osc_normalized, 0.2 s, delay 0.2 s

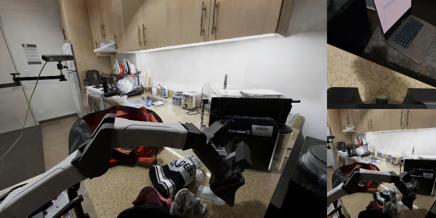R 517 -335 57, 23 -68 -70, -94 -35 3, 22. Camera 161 -434 471, 63 70 -33, 74 -67 -3

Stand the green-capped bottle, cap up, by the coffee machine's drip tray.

[-0.023, 0.040, 0.164, -0.060, -0.021, 0.010, 0.67]
